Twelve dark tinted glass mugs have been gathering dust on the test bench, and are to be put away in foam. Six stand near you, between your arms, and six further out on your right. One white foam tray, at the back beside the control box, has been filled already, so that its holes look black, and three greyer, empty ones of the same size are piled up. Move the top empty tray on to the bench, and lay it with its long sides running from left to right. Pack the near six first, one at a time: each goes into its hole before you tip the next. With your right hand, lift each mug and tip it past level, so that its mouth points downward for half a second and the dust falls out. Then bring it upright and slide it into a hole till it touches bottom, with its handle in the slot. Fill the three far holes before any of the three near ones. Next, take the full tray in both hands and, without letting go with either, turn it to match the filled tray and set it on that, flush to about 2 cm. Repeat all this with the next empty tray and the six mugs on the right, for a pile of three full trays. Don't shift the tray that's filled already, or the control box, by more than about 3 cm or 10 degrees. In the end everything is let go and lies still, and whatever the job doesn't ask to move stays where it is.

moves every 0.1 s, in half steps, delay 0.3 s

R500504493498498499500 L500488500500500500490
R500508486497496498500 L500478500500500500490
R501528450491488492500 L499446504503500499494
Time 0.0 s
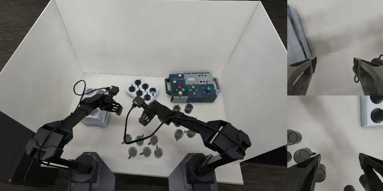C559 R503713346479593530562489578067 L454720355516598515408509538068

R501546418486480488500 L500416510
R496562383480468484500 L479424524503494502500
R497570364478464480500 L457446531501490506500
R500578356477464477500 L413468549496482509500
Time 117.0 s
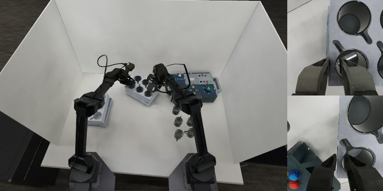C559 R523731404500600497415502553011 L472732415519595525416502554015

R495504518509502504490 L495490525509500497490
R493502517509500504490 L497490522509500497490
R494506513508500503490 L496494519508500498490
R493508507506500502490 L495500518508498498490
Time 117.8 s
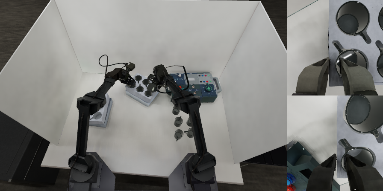C559 R524736407500600500417500555011 L472735418520594526417502556015

R491502503 L493502517
R491502503 L493502517
R491502503 L494502515
R489502505 L493502514
R489502505 L494502515
R491502503 L491502516506498499490
R491502503 L491502516506498499490
R491502503 L494502515
R491502503 L494502515
R491502503 L494502515
R491502503 L494502515
R491502503 L494502515
R491502503503498502526 L494502515506500499526
R491502503502498501526 L494502515506500499526
R489500502502498501519 L493500514506498499520
R483496500 L498490510
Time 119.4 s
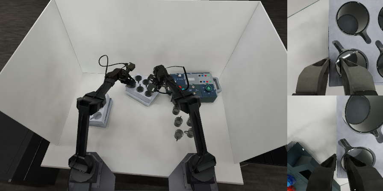C559 R524736407500600500417500556016 L472736418520594527418502557020

R483494500 L503490507
R484496499 L501490506
R487494501 L501492506
R487484498 L501482506
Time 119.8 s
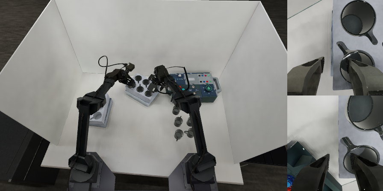C559 R525737408500600500418500557035 L471737420520594528417501556040

R490476498 L501470506
R491440499 L501436503
R493408500 L501404506
R501398488503498502532 L490396500504496498520
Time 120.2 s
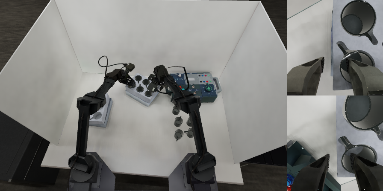C559 R524736408500600501417500556035 L471737419520594528417501556040

R507406476505498503532 L485394497507494497520
R530440436503502502519 L457420468500486500512
R552468404502504501500 L434444437493480503500
R570484381502506501500 L410458416489474505500
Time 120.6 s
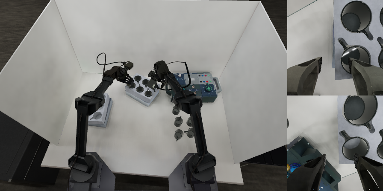C559 R525725407500600500417500556056 L468731418518595524417502555053

R581492369500510500500 L396462408489470505500
R587494363500510500500 L393464404488470506500
R587498361500510500500 L395468403488470506500
R585506359500510500500 L393472402487472505500
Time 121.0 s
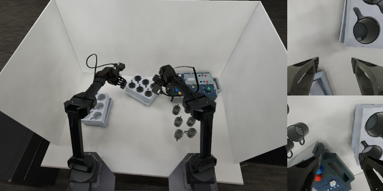C559 R534720388499600502418499558067 L451726403511598517409503541060

R585516359498510499500 L393476402487472505500
R573540378496506499500 L398482408487472505500
R562560397496506499500 L407488414487472505500
R538580431 L437492437491480503500
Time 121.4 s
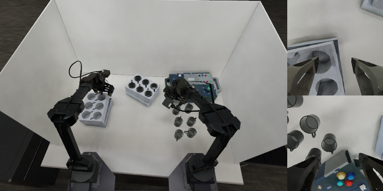C559 R549719364499600503422498563067 L430725385504600507403502524060

R522590457 L463494462496488502500
R510586475 L489492485
R508576481 L502490497
R507552483 L507486505
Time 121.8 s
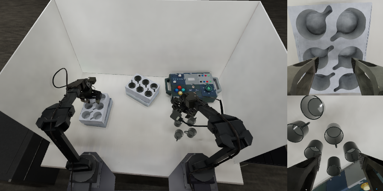C559 R556728354499600504424497565067 L416726373501600500401501511060

R506534480494500498500 L508486506
R505522482494500498500 L508486506
R506520480493500500500 L508484506
R506516480493500500500 L507490505
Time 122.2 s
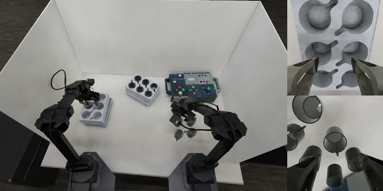C559 R556737353499600504424497565067 L414726371501600498400501510060

R505516482493500500500 L507494505
R505514482493500500500 L505496503
R505514482494500498500 L505498503
R505510486 L503498502
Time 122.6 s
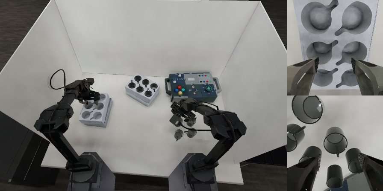C559 R556738353499600505424497565067 L414725371501600500400501509060

R503508492
R501504496
hold
hold
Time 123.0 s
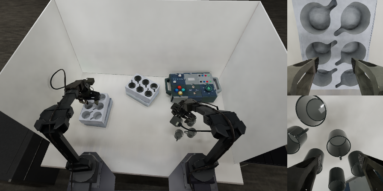C559 R557739351500600502423498564067 L415725372501600500400501509060

hold
L502504501
L502506501
L502524501
L500540500
L501562496
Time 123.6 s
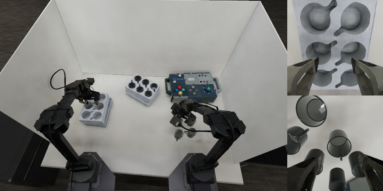C559 R557739351500600502424499564067 L415724372501600500400501509060

L501574491
L500566490
L501556488
L501540488
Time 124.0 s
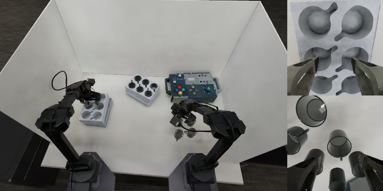C559 R557739351500600502424499565067 L415731373501600503400500509060

L501526488
L501520488496500499473
L501518488493500500473
L501518488493500500484
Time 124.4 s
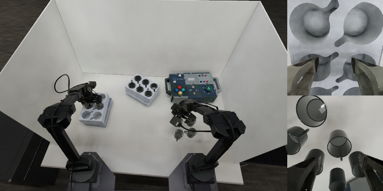C559 R557739351500600502424499565067 L415735373501600503400500509060

L502516490
L500512493
L501508496
hold
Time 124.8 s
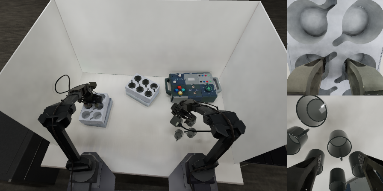C559 R557739351500600502424499565067 L415737373501600501400501509034

L501502498500500500476
L501500498500500500476
L501500498500500500483
L501500498500500500483
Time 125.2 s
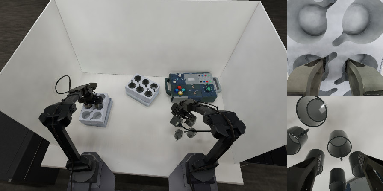C559 R557739351500600502424499565067 L415738372501600500400501509031

L499500497500500500483
L498496499
L498492499
L498480499
L500468500
L499466502
L499468509
L498474510
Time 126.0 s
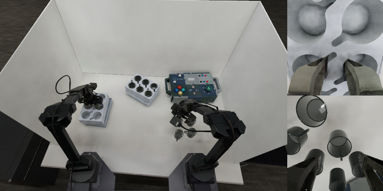C559 R557739351500600502424499565067 L415737371501600499400501509027

L498478513507500500490
L497480515507500500490
L498482513
L498482513
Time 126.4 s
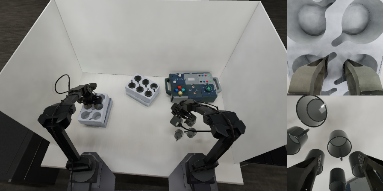C559 R557739351500600502424499565067 L415735370501600497400501509027

L498482513
L496486512
L498490510
L498494506
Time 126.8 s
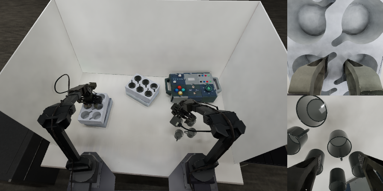C559 R557739351500600502424499565067 L415734370501600499400501509027

L501496503
hold
hold
hold
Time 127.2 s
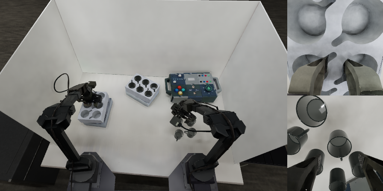C559 R557739351500600502424499565067 L415733372501600500400501509027

hold
L504496501500502500490
L507492497500504500490
L533494491500518500490
L555496484500532500490
L594504470497550501490
L616506459497562501490
L633508451497572501490
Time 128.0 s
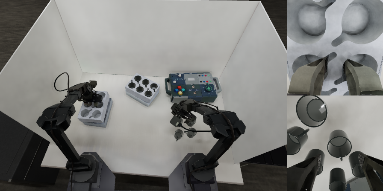C559 R557739351500600502424499565067 L418731372501600501401501515027

L638508447497576501490
L638510447497578501490
L637510446497576501490
L636510448496576502490
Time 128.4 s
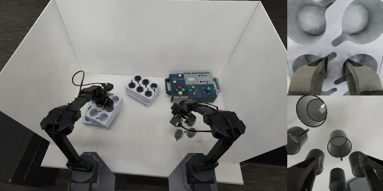C559 R557739351500600502424499565067 L442731366501600501418501557027

L636510448498576503490
L634512454498574503490
L633516456496574502490
L611528463496562502490
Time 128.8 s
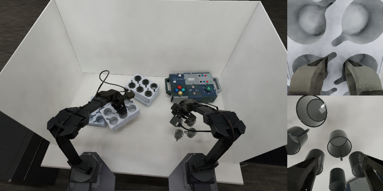C559 R557739351500600502424499565067 L463730359502600501449500586027

L592536466496552502490
L558554477496532502490
L534564487498518503490
L513574492498508503490
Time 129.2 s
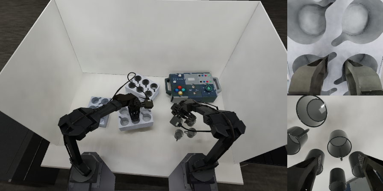C559 R557739351500600502424499565067 L486731352502600501490499599027

L503576495
L500572493
L495570489
L495560487
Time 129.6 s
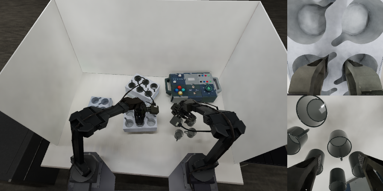C559 R557739351500600502424499565067 L492740351502600501501499600027

L491552484495502504490
L490542483495502504490
L490536483495500504490
L488530482494500505490
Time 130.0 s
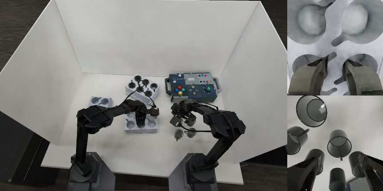C559 R557739351500600502424499565067 L493748352503600502501498600027

L488526482494500505490
L488522482494500505490
L490520483495500504490
L490520483495500504490
